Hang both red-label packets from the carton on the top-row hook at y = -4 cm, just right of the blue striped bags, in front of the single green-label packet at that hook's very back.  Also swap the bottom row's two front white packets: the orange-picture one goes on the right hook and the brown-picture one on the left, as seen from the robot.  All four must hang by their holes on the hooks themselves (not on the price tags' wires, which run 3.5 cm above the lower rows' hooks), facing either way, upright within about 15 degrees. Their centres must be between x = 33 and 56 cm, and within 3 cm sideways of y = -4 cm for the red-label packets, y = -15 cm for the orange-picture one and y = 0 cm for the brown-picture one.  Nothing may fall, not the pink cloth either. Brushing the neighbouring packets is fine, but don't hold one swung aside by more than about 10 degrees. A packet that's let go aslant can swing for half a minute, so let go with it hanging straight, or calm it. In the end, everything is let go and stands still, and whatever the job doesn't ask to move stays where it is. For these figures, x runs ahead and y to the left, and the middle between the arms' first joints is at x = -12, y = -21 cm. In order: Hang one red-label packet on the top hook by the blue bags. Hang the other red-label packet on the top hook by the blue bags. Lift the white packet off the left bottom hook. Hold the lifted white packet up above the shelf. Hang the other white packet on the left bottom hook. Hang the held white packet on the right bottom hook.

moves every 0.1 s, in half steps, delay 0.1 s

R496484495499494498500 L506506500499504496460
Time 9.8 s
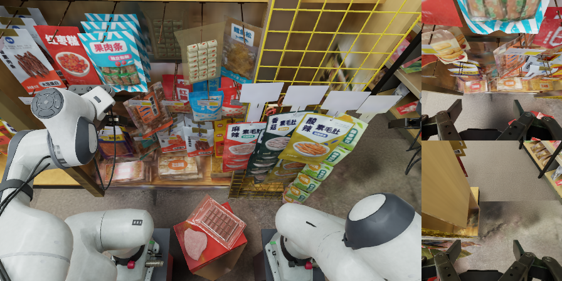C560 R668685375498588547600502500088e583612262 L414685375501589546600498502088e431636225

R494470492499490498500 L510512499499508490460
R489442483496480498500 L521520500499514483460
R482416476495470497500 L534528500498520476460
R481402471495468497500 L540528501497522471464
R480394470493466495500 L544530502497524471470
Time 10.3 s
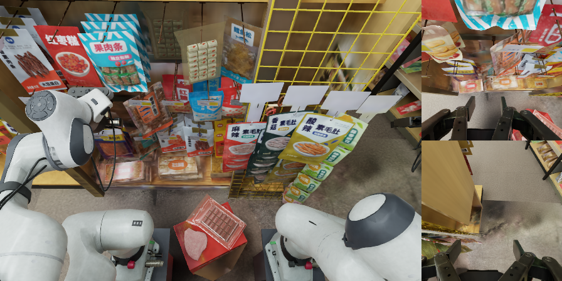C560 R667681374495589545600502507088e583612262 L415688374507589545600493498048e429636224

R477394467493464495500 L544530502496526470485
R477396467493464495500 L544532502496526470500
R485420473495472497500 L535524504496520477500
R487422472495472497500 L534524503496520477500
R486420470493468495500 L537524503497522474500
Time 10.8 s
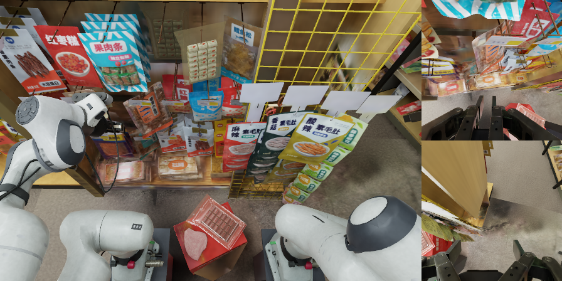C560 R663662369488590541596501527088e583612261 L422694374529586541596475485018e418635226

R483410467492466494500 L541528502497524471500
R489424475493472495500 L533522501496520477500
R492422475493472495500 L535522502496520477500
R494422474491470495500 L535522502497520474500
R492414472489466493500 L540526501497524471500
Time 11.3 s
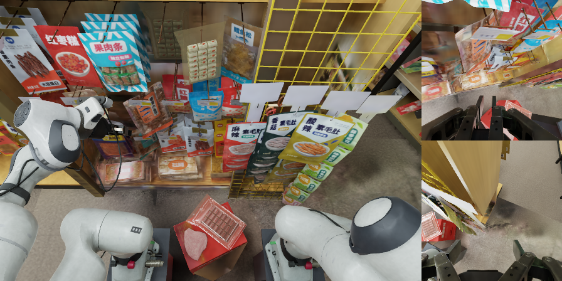C560 R659648364482591537590500544088e585612261 L426699374545582536589462475018e410633230

R499430480491474495500 L531520500496520477500
R489428481489472493500 L534524500495522475500
R479428478489468493500 L538524502495524473500
R474430478491468495500 L538524502495524473500
R455438480493468495500 L537526503496526470500
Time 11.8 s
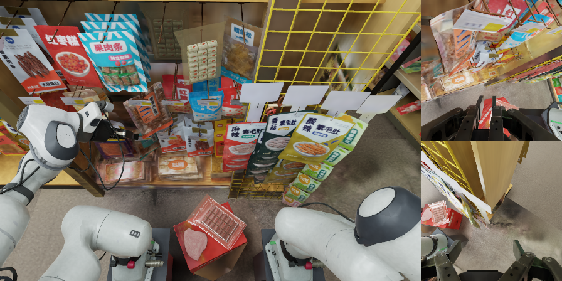C560 R655635360478593530580500559088e588611265 L432704373561574529578448466018e402632235

R441450482493468495500 L537526503494528468500
R433462486496470495500 L534524506494526471500
R422468485496470495500 L532524507494526471500
R412472482497470497500 L532526507495526473500
R408474478499470496500 L531526506495526473500e464464603
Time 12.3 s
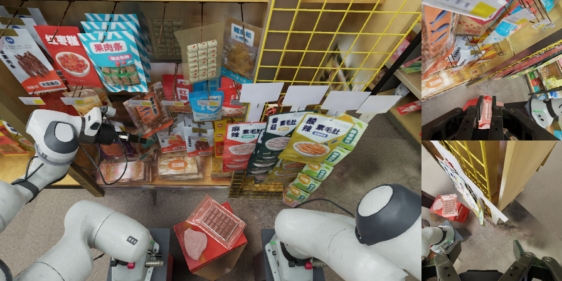C560 R643627359474594523569501573088e589611267 L439710372578561517561434457018e391629246

R403474475500470497500 L531526506497526471500e466464612
R400478474500470497500 L531528506496526470500
R402482473502470499500 L529528507495526473500
R400486474502470499500 L528534505495524475500
R397488474502470499500 L529538504495522475500
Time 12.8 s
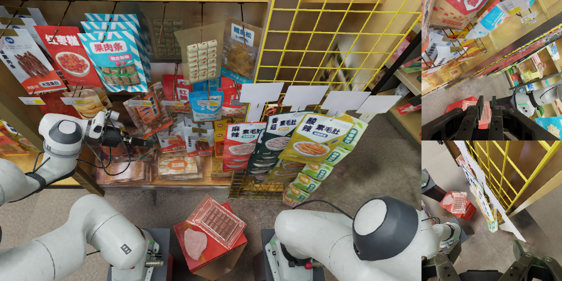C560 R627623358472594518556501583088e588611263 L445716371589545503540423451018e382626263

R398488476501470502500 L530540501496520477500
R396486475501468502500 L527552495493512480500
R393486478503468503500 L528560490491506484500
R394486479503470503500 L525564487491502486500
R393486478502470506500 L527572485491498489500
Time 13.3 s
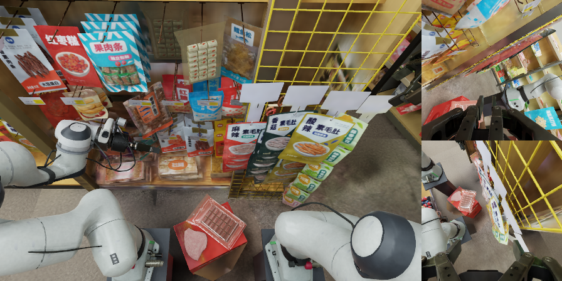C560 R610620356471595513541500591088e587612260 L451726369594532493525416452018e376627281

R393484478502470506500 L527580485491496492500
R394484477502470506500 L531582484489494493500
R394484477501470504500 L536584480489494491500
R391484476501470504500 L541582481488492489500e439570546
R394484477501472504500 L544578484491492486500e430584538
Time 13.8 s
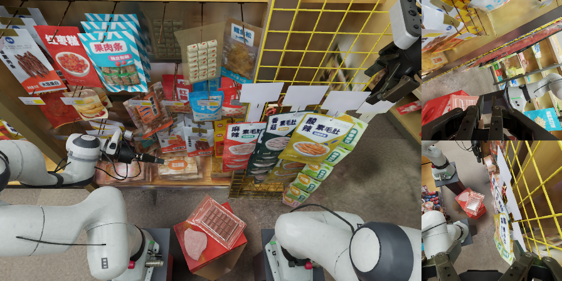C560 R592617355469595508524500597088e586613258 L453743365595530492525412460018e371632292

R394488479501476507500 L547578484491492484500
R395492481501482507500 L548580483491492484500
R398494481499486508500 L549580480491492484500
R395502484499492508500 L547582481491492484500
R393508485499498508500 L546584483491494484500
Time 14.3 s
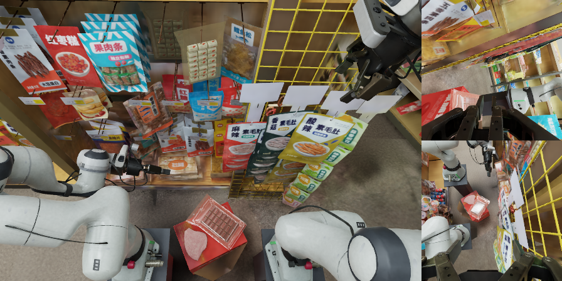C560 R575615354467594504510500599088e586613258 L458759360597526495523407470018e362643300

R393512491501502510500 L544586487491494486500
R393514494502504509500 L543588490491494486500
R393516494503504510500 L545590488491494486500e451638526
R395516494503504510500 L544590487491494486500e457640520
R395516494502506512500 L544592487491494486500
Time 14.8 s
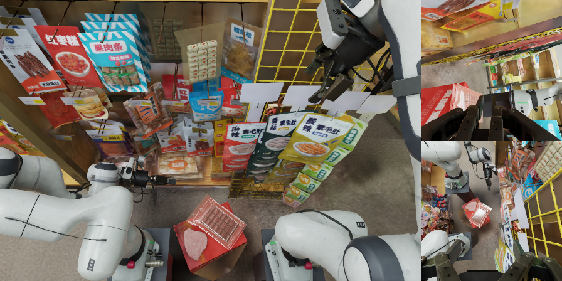C560 R557617355465594503509500600088e584613257 L463775355598521497519404479018e355660307

R395516494502506512500 L545594488491492486500
R397516492502506512500 L547594487490494488500
R398516494501506510500 L548596486491494489500
R398516494501506510500 L547596484491496489500e492638509
R400516496502506512500 L547596484493496488500e497634505
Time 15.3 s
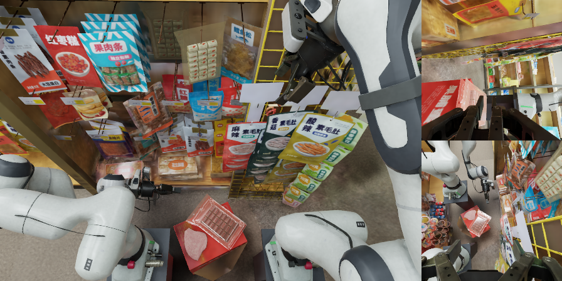C560 R541619356463593504511500599088e582614255 L467790351599515500515402488018e351678310

R398518500502506512500 L545596488491496486500
R399522504502508512500 L545598491491496486500
R405522504502508512500 L543592490493498485500
R406526509502508512500 L542582491494500484500
R407528513500508513500 L539574493494500484500
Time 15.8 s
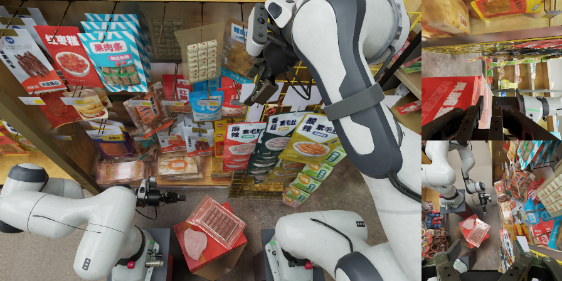C560 R521624358460591506513499599088e580614254 L472809348599510502510401496018e352700313

R408528515499508511500 L535566494497502484500
R406528519499508511500 L532556494498502486500
R406526522499506511500 L529546494498502488500e528562524
R412522519497506513500 L525536495499502490500e528548527
R420520517496506511500 L522524495501502492500
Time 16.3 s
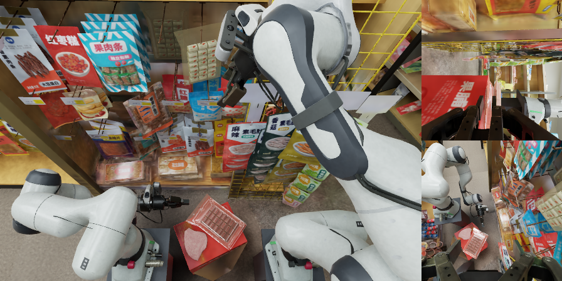C560 R506630362457590509517498599088e577614255 L476820347600504503504400500018e355713315

R432516515496506511500 L518514500501502492500
R442510512498504510500 L515506503502500493500
R450506508498504510500 L515502503500498494500
R463502502496504508500 L515500503500498494500e512506524
R466500500496504508500 L514496501500496494500e513502525
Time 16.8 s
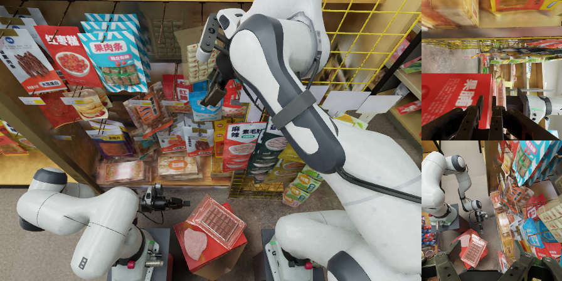C560 R496633366455589510519498598088e576613258 L476824346600502501502400501018e358716318

R467500501496502508500 L516496500500498494500
R467500501499502508500 L514496498
R466500503499502508500 L510494499
R467500501498504507500 L508494501
R469500500496504508500 L504496502e508494519
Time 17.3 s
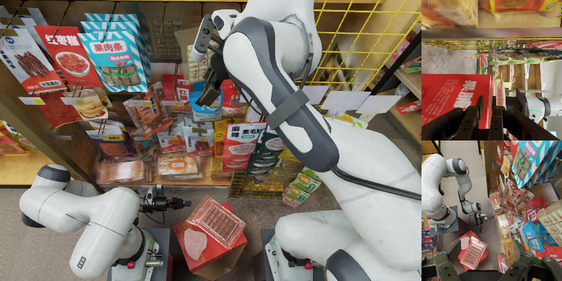C560 R493634367454588511519498598088e575613259 L478824346600500501500400501018e359717320

R470500499496504508500 L503498500e508494519
R475498498496502508500
R479496497498502507500
R482496497498502507500 L497498500
R483494496498502507500 L496496501
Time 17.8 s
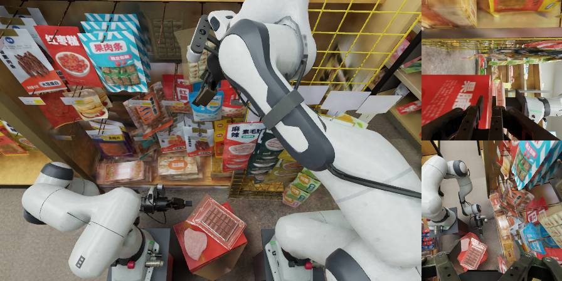C560 R491635367454588511520498598088e575613259 L479824346600499502499400501018e360717323

R483496496498502507500 L494496500
R483496496497502505500 L494496500
R486496496497502505500 L496496498
R492498496 L496496498
R497498500 L499496498
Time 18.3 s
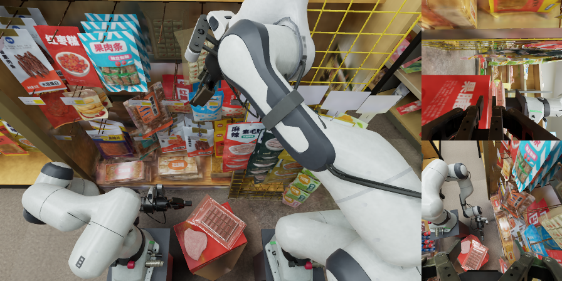C560 R489635367452587510520500598088e575612259 L478824346600499502499400501018e360716323

hold
L500498497
L502498496
L502498496
L509496498
L516496500
L529494504
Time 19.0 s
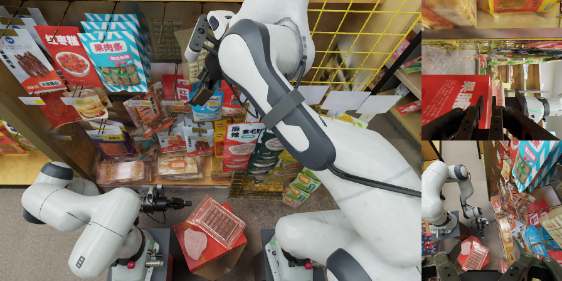C560 R489634367451587510521500598088e575612260 L478823346600499502499400501018e360716323

L543496508
L539500509
L543504511e519510526
L543510511e522512526
L543512508
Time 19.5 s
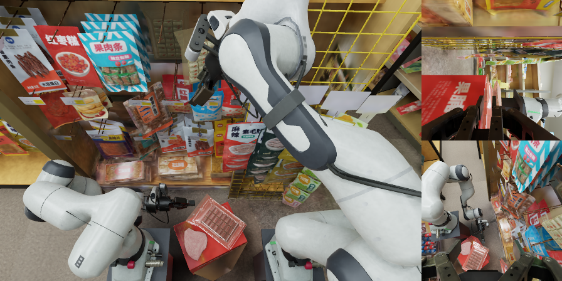C560 R489634367451587510521500598088e575612260 L483821346600498502498400501018e361716325

L538512508
L532512510
L530512511
L530514511e517516514
L533514511e520516517
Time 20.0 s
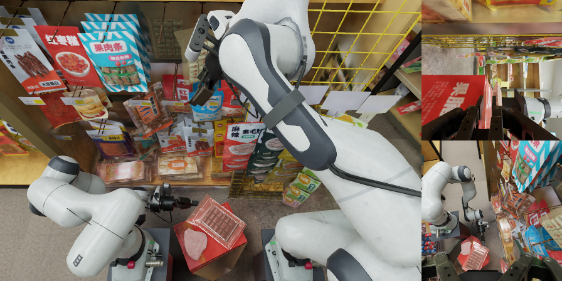C560 R489634367451587510521500598088e575612260 L487821346600499500499400501018e364716329

L533514509
L531516506
L522516508
L518516509e511516507
L515516508e510516502
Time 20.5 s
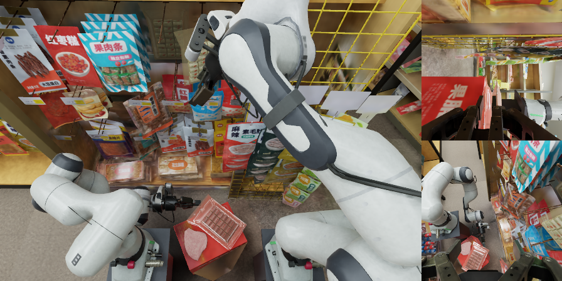C560 R489634367451587510521500598088e575612260 L490820346600499501499400501018e366716332

L515516508
L514516507
L514516507
L514516507
L512514505
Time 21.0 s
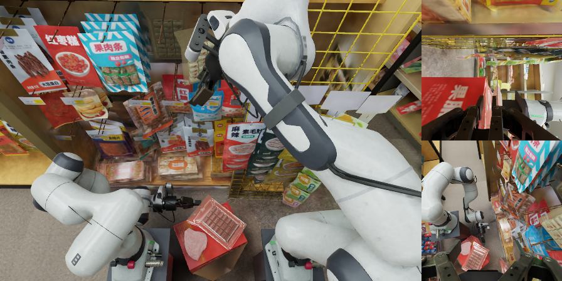C560 R489634367451587510521500598088e575612260 L491821346600499501499400501018e366716333

L509510508
L504508507
L501504507
L498502504
L497498503
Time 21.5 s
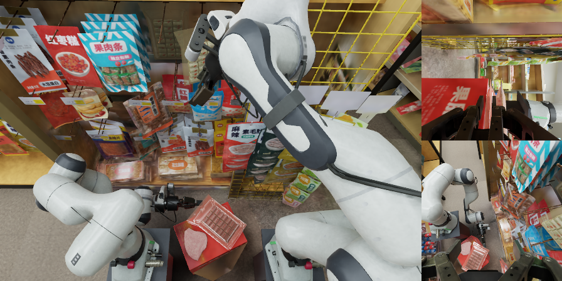C560 R489634367451587510521500598088e575612260 L493823347600500501500400501018e367718333

L497496503
L498494501
L501494502
L508494501
L514494501e510496515
L516496500e514496520
L517498496
L521498490
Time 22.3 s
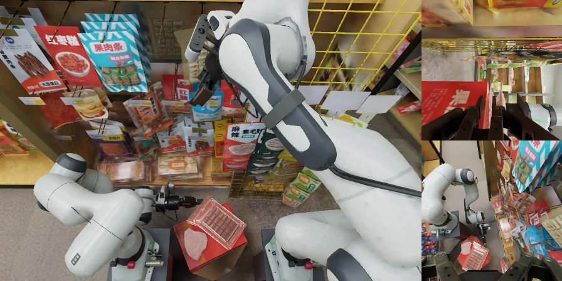C560 R489634367451587510521500598088e575612260 L494823348600499503499400501018e368718333

L522498492
L520498493e522494529
L518500493e523492530
L514502491
L508502491501506502500
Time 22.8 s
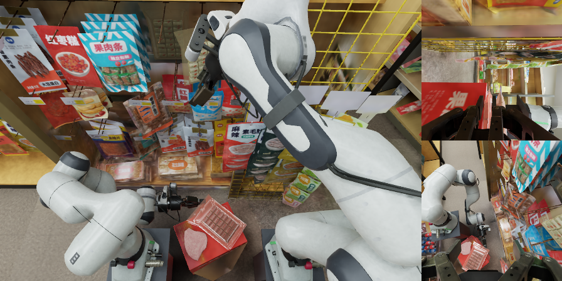C560 R489634367451587510521500598088e575612260 L497822348600499504499400501018e370719335

L502502493
L497500497
L497498497501504502482
L497498497501504502482
L499498496500504500483
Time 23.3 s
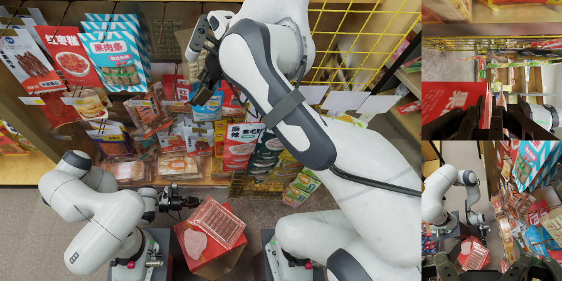C560 R489634367451587510521500598088e575612260 L498823348600499503499400501018e371719337

L497500497
L497502497
L496502495
L496502495
L496502495
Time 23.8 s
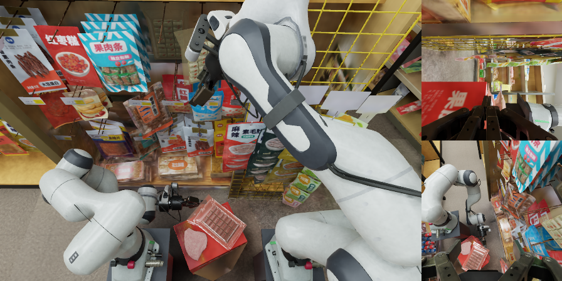C560 R489634367451587510520500598088e575612260 L498822348600499502499400500002e372718338

L496502495
L496502495
L496502495
L496502495
L497502497
L497502497
L497502497
L497502497
L497502497
L497502497
hold
L500502503500502500498
L505500509500506500498
L514500522500516500498
L521500537500524500498e556480560
L530500551501534502498e574476576
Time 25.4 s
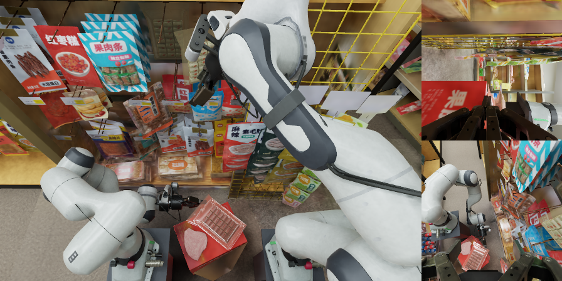C560 R489634367451587510520500598088e575612260 L498822348600499499499400501002e374717341

L537500563503538503498
L537498566503534503498
L533498564503528503498
L521498550501518502498
L511498538502510499498e528498518
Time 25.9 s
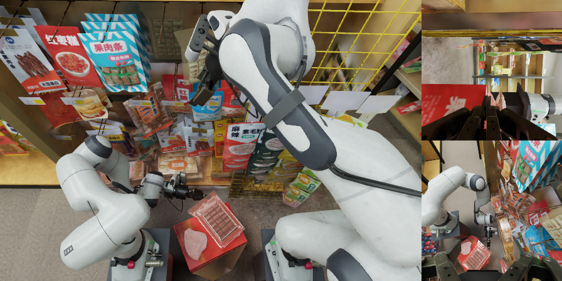C560 R489634367451587510520500598088e575612260 L503822354598500479500400501002e387713352

L504498530e512502505
L501498526
L499498524
L499498524
L499498524500498500516
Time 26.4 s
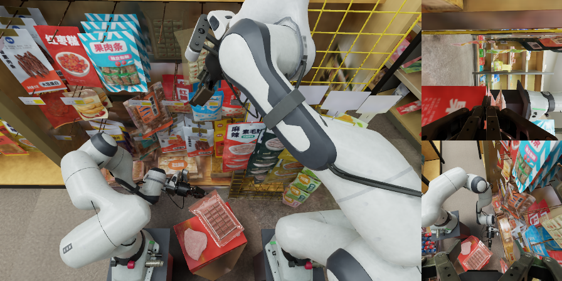C560 R489634367451587510520500598088e575612260 L504822355597500475500400501002e390713355

L499498524500498500516
L498498523500498500516
L502494514
L500490500
L495488494
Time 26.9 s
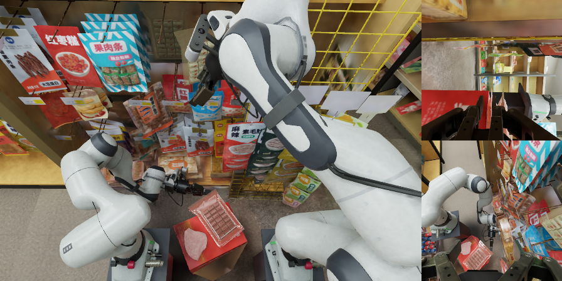C560 R489634367451587510520500598088e575612260 L503823360597501476501400500018e390713355

L479492494
L465494498
L447494503
L436494504
L421490496
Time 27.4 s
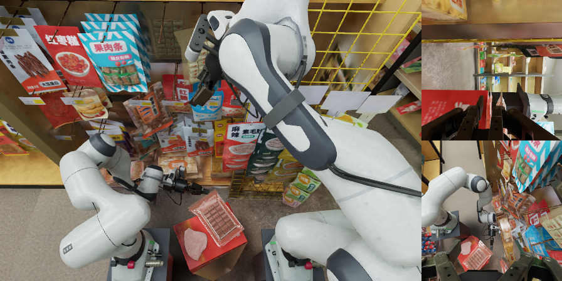C560 R489634367451587510520500598088e575612260 L500823361597500477500400500018e389712354

L413486487500498500500
L409478467500496500500e431470461
L412472451500494500500e419466450
L427466447500492497500
L438462445500490497500
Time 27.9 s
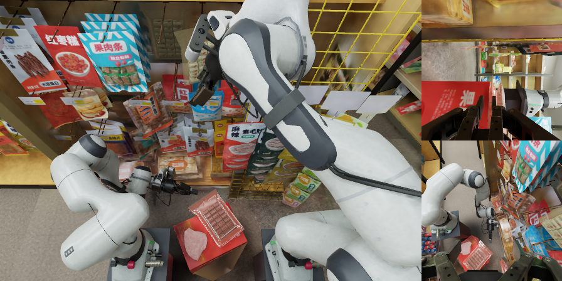C560 R489634367451587510520500598088e575612260 L484823360598501479501400500018e381709350

L451466447500492497500
L462468451
L470472455e455472462
L480474464506502500500e462480467
L483476470
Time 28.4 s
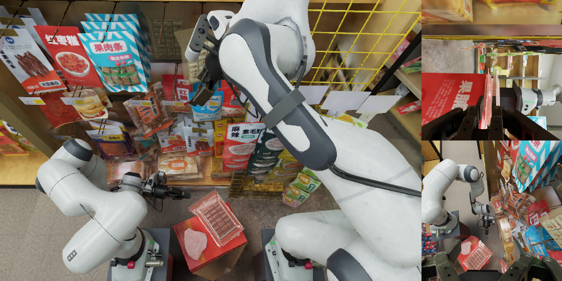C560 R489634367451587510520500598088e575612260 L476820354599499483499400502018e372707343

L485480476503496500500
L488482476
L487484475
L488486473e470484470
L487488472503500503500e470484468
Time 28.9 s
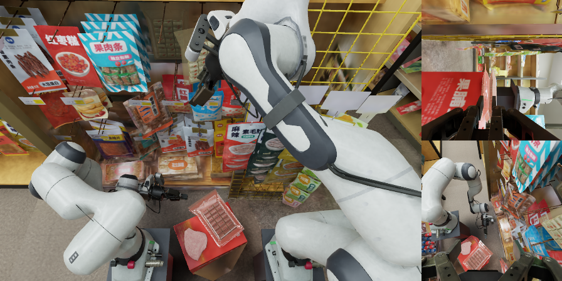C560 R489634367451587510520500598088e575612260 L473818353599498485498400501018e368706339

L487486475
L492486481
L497488484
L503490485
L503490485
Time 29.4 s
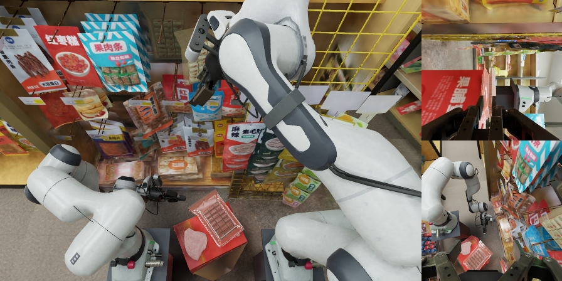C560 R489634367451587510520500598088e575612260 L471817351599498486498400501018e365706336

L503490485
L503490485
L503490487
L501492492
L499494498
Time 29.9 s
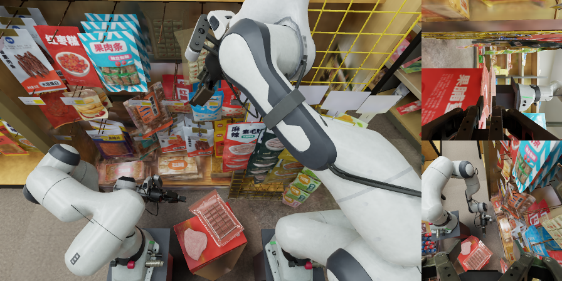C560 R489634367451587510520500598088e575612260 L471817349599499485499400500018e365705336

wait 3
L503504500
L503504500
L507504496
L513504494
L525504487500504500500
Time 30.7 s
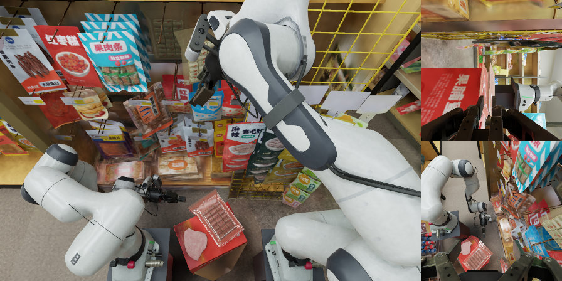C560 R489634367451587510520500598088e575612260 L471816349599500485500400500018e364704335

L537502482
L534504484e504516499
L537506485500506500500e504520499
L537508488
L536510490
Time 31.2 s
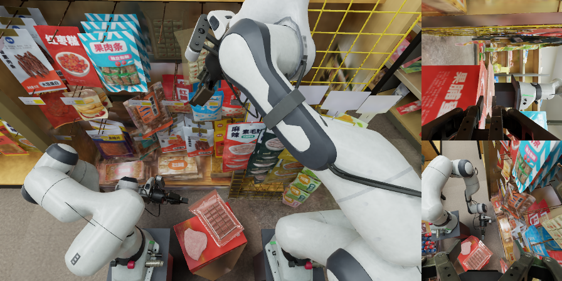C560 R489634367451587510520500598088e575612260 L474815346599500483500400500018e364704335

L533510493
L532512491
L530512493
L530512493
L527510495
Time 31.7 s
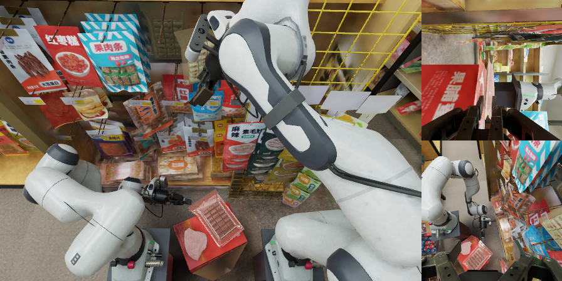C560 R489634367451587510520500598088e575612260 L479815345598501482501400500018e365705336

L526510497
L524510498
L522512498
L517512499
L516512497
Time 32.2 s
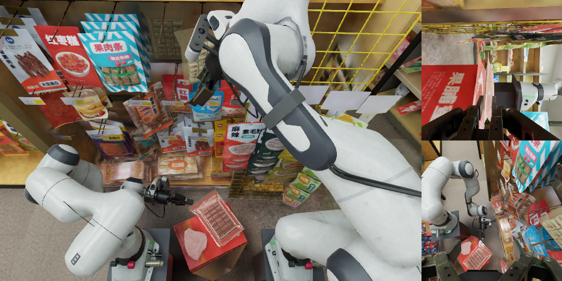C560 R489634367451587510520500598088e575612260 L481815345598501482501400500018e365706336

L513512497
L513512497
L512512498
L508510501
L505510503
L500508506
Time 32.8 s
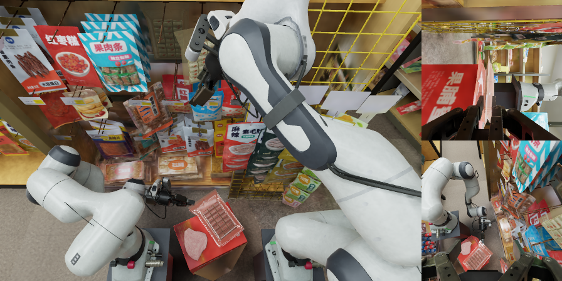C560 R489634367451587510520500598088e575612260 L483815344598500482500400501018e365707335

L497506505
L497502503
hold
L499496498
L502494499
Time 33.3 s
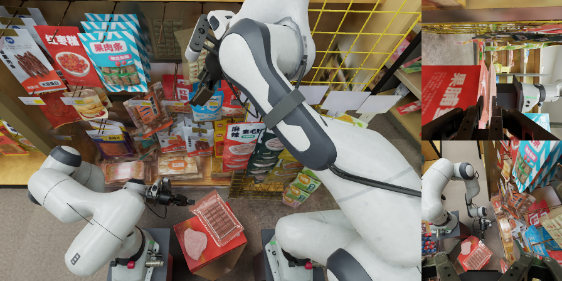C560 R489634367451587510520500598088e575612260 L483817345598500482500400500018e366708336

L503494497
L509494498
L516494497
L525494495
L530494496
L530496496
L529498497
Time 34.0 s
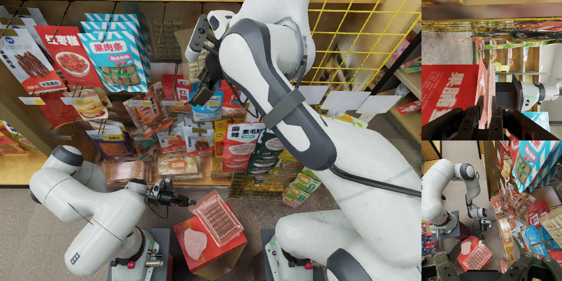C560 R489634367451587510520500598088e575612260 L485816344598499481499400500018e367709337

L527500498e512502514
L526500497e512500514
L523500496
L519500495
L513500497
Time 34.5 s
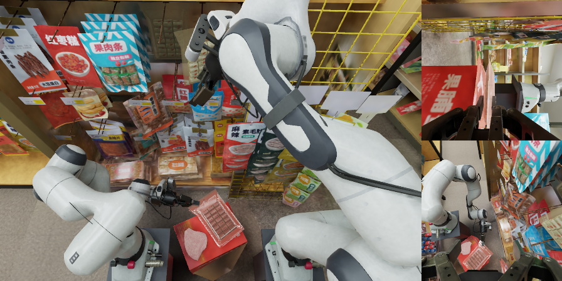C560 R489634367451587510520500598088e575612260 L489816343598498481498400500018e369710338

L510500499
L507500499
L507500499
L506500500500498503483
L503500500500500503483
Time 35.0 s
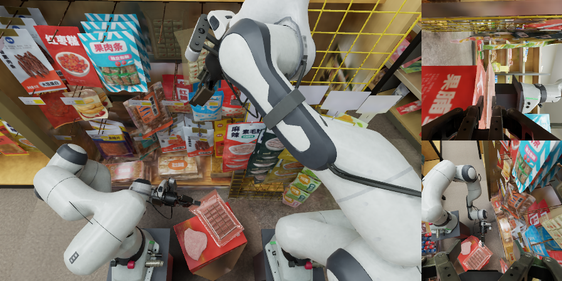C560 R489634367451587510520500598088e575612260 L490816343598499481499400500018e369710339

L498500501498500501483
hold
hold
hold
hold
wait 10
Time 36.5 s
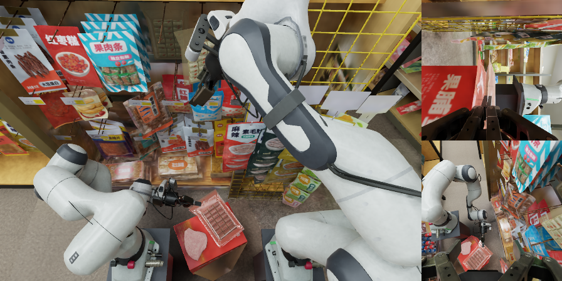C560 R489634367451587510520500598088e575612260 L491816343598499481500400501003e369710339

hold
L496486501504500502498
L493474501507500505497
L486440502515502508497
L480408501522502513497
L472374508529502512498
L467348507535502510498
L464328510538500505498e442336428
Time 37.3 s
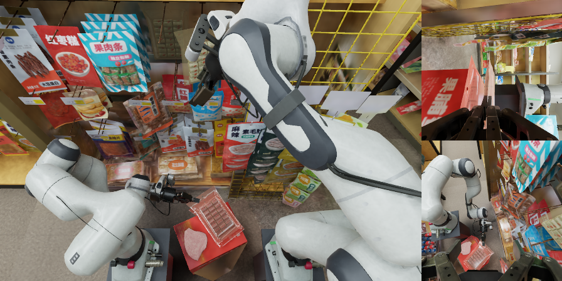C560 R489634367451587510520500598088e575612260 L489811345598507481506400495003e367701339

L465320511540500501498e445342410
L466320513543498498498
L466324513544500497498
L466330513547500497498
L468334511547502497498
